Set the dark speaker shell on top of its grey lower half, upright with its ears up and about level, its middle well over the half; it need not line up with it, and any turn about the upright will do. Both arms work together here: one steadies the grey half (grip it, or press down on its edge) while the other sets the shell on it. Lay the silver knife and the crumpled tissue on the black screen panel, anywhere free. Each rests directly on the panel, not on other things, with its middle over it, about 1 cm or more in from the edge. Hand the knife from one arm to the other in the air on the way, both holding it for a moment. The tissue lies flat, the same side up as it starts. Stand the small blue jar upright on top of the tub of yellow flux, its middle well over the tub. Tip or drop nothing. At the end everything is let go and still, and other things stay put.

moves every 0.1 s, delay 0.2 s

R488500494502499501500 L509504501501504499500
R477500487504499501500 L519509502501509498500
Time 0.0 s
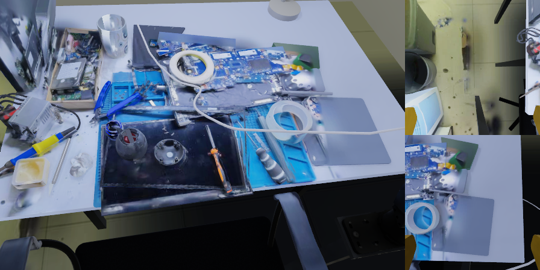C557 R602567359491587549599502516093 L349571317494590544599499515093

R466499481506498502500 L529513502502513497500
R464493478510500503500 L535511503505517496500
R465490480511502503500 L537507504508518496500
R479492489509504503500 L527501504508514497500
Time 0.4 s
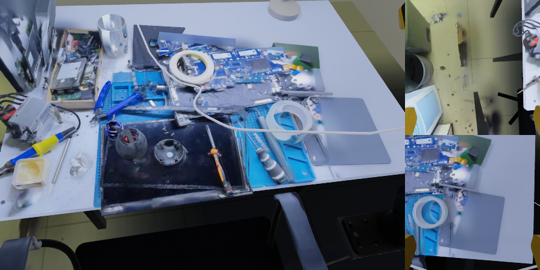C557 R593569355487587548597502523093 L353576317499591541600497509093

R479493491508505503500 L528501505508515497500
R477495491509506503500 L529503506507516496500
R467495485510503504500 L535507505507519495500
R478493490509505504500 L528503504506515496500
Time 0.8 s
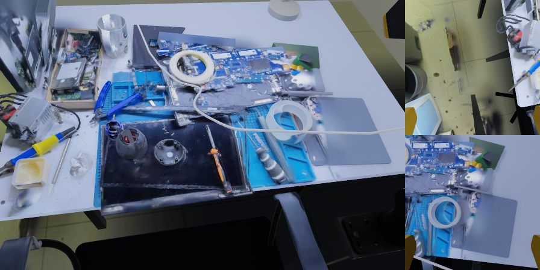C557 R583568349484583553597502526093 L361579317506590544600495496093

R481491491510507505500 L528503504507516496500
R478492491510508505500 L530503504508517495500
R469493485511505505500 L535506503508519495500
R480492492509506505500 L529502503507516495500
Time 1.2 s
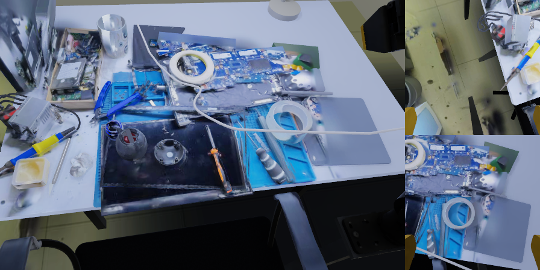C557 R572568343481580557596501530093 L368583318515589544598492483093

R482492494509508505495 L529501504507516495500
R479493494510508505495 L530502504508517495500
R467495487510505505492 L535506502507519494500
R476497493508506504492 L528502501507515495500
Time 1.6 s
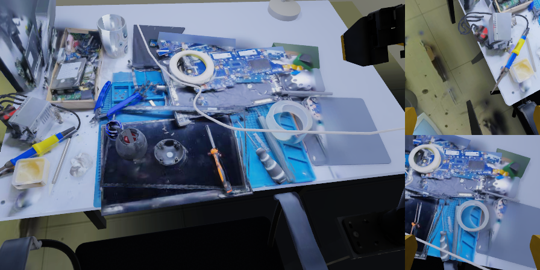C557 R561567336477575563594501533089 L377587319525587543594489468093

R477496495509508504492 L528500502507516494500
R475494493510507505493 L530501503508517494500
R467494488510505505500 L535504502508519494500
R476493493508505505500 L528502501506516494500
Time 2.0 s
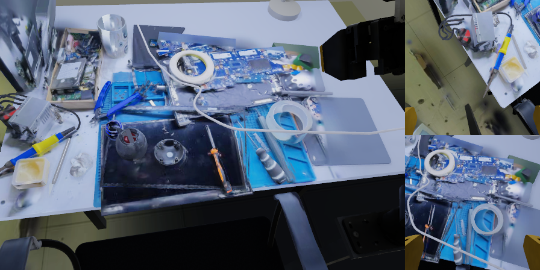C557 R552568332476571566594501534079 L383590319532585541589487457093

R476490494509506506500 L528501502507516494495
R473485491510505508500 L529503503507517494495
R464484486511503508500 L535508502506520493492
R473486491509503507500 L528505501505516494493
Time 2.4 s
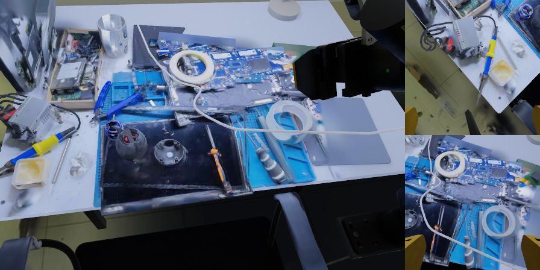C557 R543570326475568569594498535076 L390593319540583539582486445090

R473489493509504508500 L529506503505516494500
R472490492510504508500 L531507503505517494500
R463492487511502508500 L535510502504520493500
R471492491509502507500 L528507501503516494500
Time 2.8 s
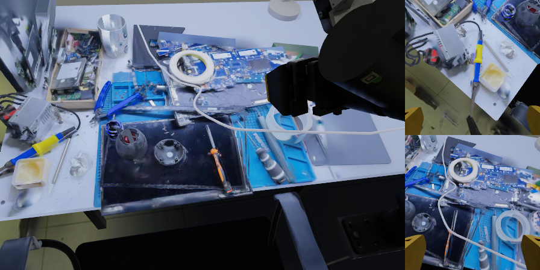C557 R532570321473563573593498537076 L397596320548580536574485434082

R473498494508502507500 L528506501504516493500
R473502495508502508500 L530506501505518493500
R467510492509502508500 L535509501504520492500
R474511494508502505500 L528507500503516493500
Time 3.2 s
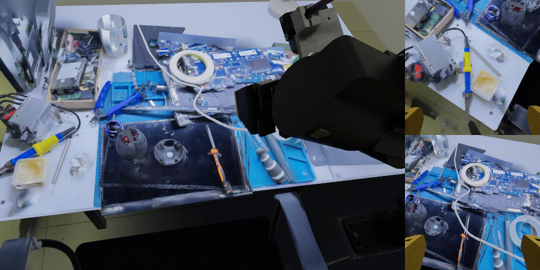C557 R523572317469557576592498538076 L404599321555578530564485424082

R479521498508502503500 L528507500504516493500
R482525500507502504500 L530506500505518493500
R481532500507501504500 L535509500504520492500
R483524500506501503500 L528508499503516493500
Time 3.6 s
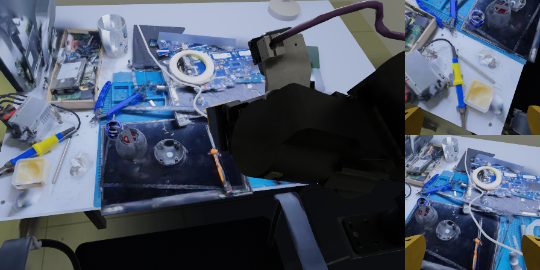C557 R514580315467552578592500539076 L412603322561576523551485415082

R483525500506501503500 L528506499504516493500
R483527501507500503500 L530505500504518492500
R484536502507500502500 L534508500504520492500
R487528502507500501500 L528505500503517493500
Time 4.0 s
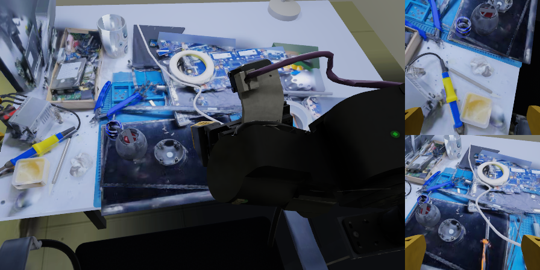C557 R510590314466550580592502539076 L420607323566574515538485409082

R485526502506500502500 L529499502505517492500
R484526502506500503500 L531496505506518491500
R484535502507500501500 L536498506506520490500
R488529503506500500500 L529497504505516491500
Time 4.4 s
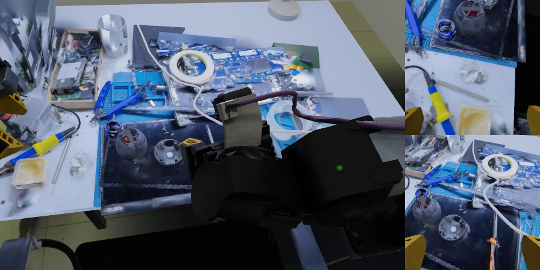C557 R506600314465548580592502540076 L425612322568573506527483405082

R488528503506500501500 L528497503505516491500
R487527503506500502500 L530496505505517490500
R485535504507501502500 L535498507505520490500
R489529504507501500500 L528498503504517491500
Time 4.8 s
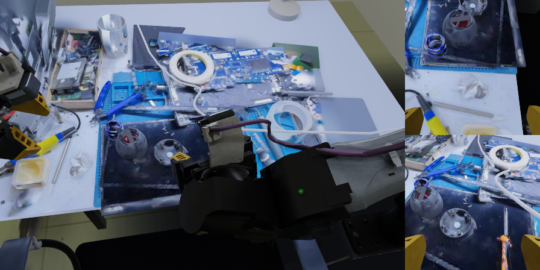C557 R502612314463546580591502541076 L433615325572570498512485402082

R489529504506501501500 L527499502504517491500
R488528504506501502500 L527499502503518491500
R487536504507501502500 L531501505503520491500
R492529504506501500500 L524500499500516492500
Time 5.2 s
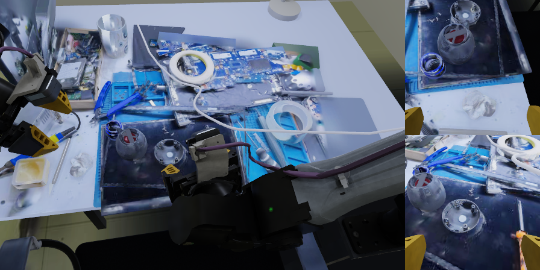C557 R498623314462544581591502542076 L441618328574567491497490401082

R493528504506501500500 L523503499499519492500
R491522504506501501500 L524503501498522492500
R493519504506501501500 L522502501498520493500
R497512504505501500500 L518504495496519494500
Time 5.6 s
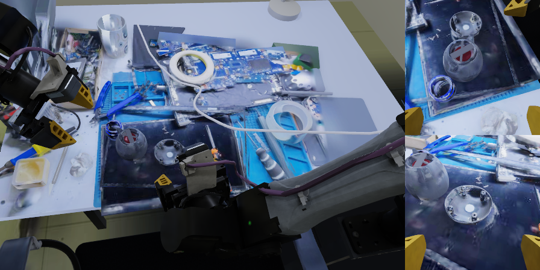C557 R495632314461543582590501543076 L447620333575565485484496401082

R499501505504502500500 L515502489495518494500
R501497505504502500500 L516501493495517494500
R502499505504502499500 L513502490494515494500
R502499505504502499500 L509501486493512496500
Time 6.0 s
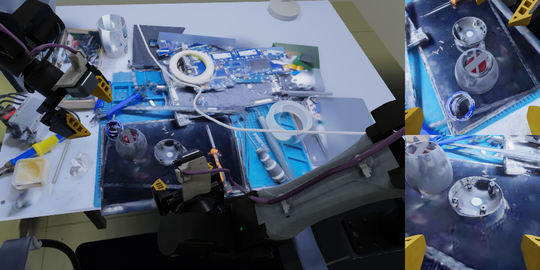C557 R493637314460542582590502543076 L453623338573563476468501405082

R503499505504502499500 L508500485492510496500
R503500505504502498500 L508499487492510496500
R503501504503501498500 L509499489492509496500
R502502503 L508501488492509496500
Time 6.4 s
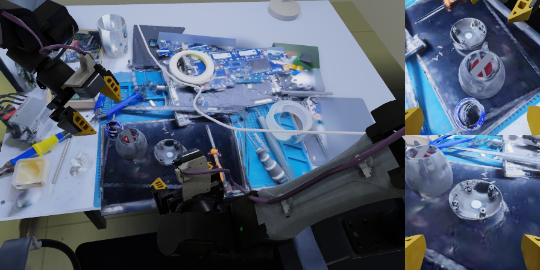C557 R493636314460540583590501543076 L456624340572563469458504409082

R501502502 L508501486491509497500
R501502501 L506499485491507497500
R501502500 L505498483490505497500
L503497481490504497500
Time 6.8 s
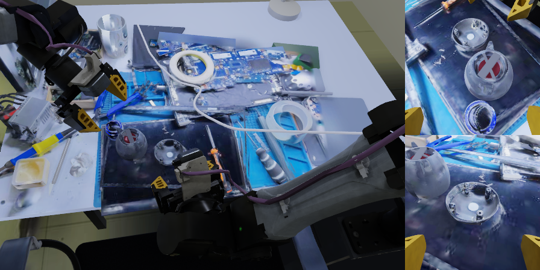C557 R494636315461538584591499542076 L458626342570562466453505412082

L503496484490503497500
L503496485491502497500
L503497485491502498500
L503498487492502498500
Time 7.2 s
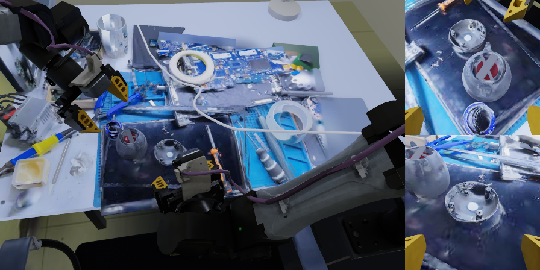C557 R494636315461538584591499542076 L458626341570562464451505413082

L502499489493501499500
L500499494495501500500
L499498497
hold
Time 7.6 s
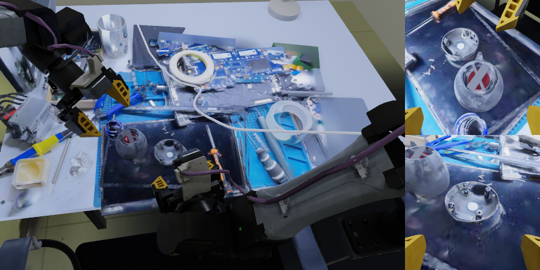C557 R494636315461539584591499542076 L459625338570558459449500414082

hold
hold
hold
hold
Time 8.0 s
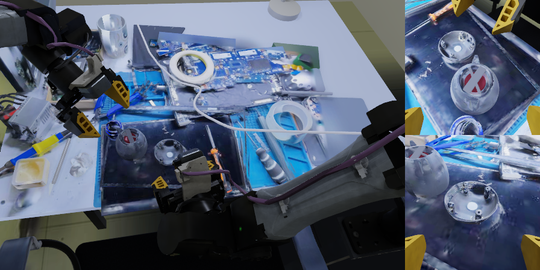C557 R494636315461539584591499542076 L459625337570557457449498414082

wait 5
R497502506
R494503512
R491505518 L508506496
R489505520 L516511490
R487504516 L522516486
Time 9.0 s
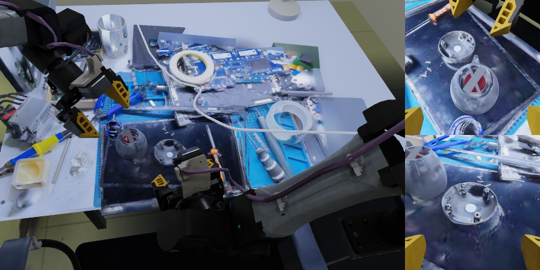C557 R494637317462538584591499541076 L459625337570557457449498414082

R485502512499498501500 L525517484
R484501509499497502500 L523511491503498499500
R483500509499497502500 L518508498505497498500
R483500508499497502500 L512501504505497497500
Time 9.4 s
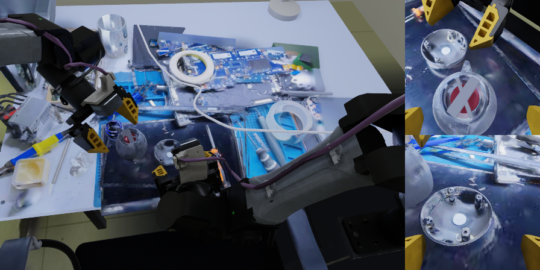C557 R493640323464539585592497540076 L464632331568557454447494415082

R485500507499497501500 L508496506505497497500
R487500503499497500500 L506492506505498497500
R489500501499497499500 L504492504504498498500
R490500500499497499500 L504492502503498498500
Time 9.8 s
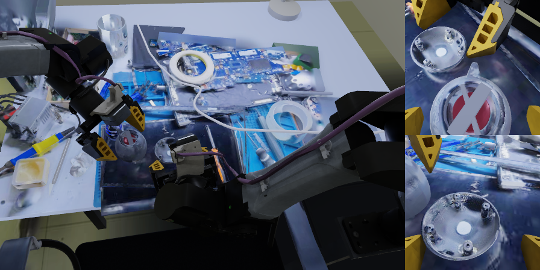C557 R491640326464538585592500539076 L467636330569557455448495415082

R490500500499497499500 L503492502503498499500
R490500500499497499495 L503491502503499499495
R491500500499497499495 L503490502503499499495
R492500500499498499492 L503489502503499499492
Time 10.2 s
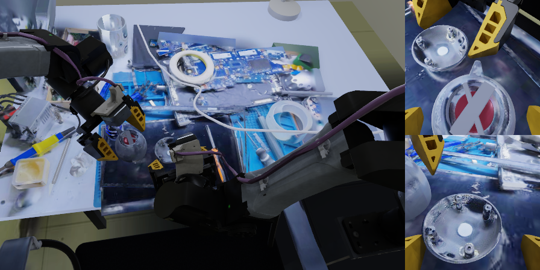C557 R490640326463538585592500540074 L467637331569557456448496414080

R496500499499498499492 L503490501503499499492
R498500499500499500492 L502492501503500499492
R500500500500500500492 L501496501502500499492
R501500500500500500492 L500501501500500500492
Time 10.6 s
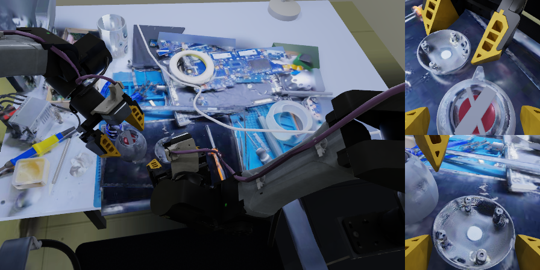C557 R489640326462539584591500542064 L468635331570557457449498414070

R501500500500500500494 L499503500500500501492
R501500500500500500495 L499503500500500501492
R501500500500500500495 L499503500500500501492
R501500500500500500506 L499503500499500501495
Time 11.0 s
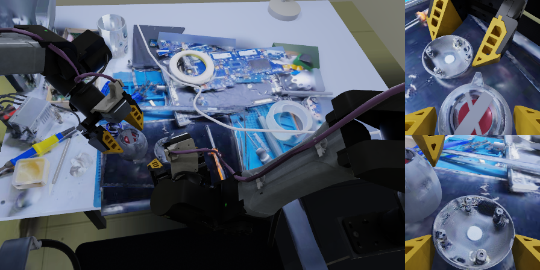C557 R488640326461539584591499542060 L468633331570557458449500414059

L499503500499500501495
L503492498499500501506
L507482497
L512471496
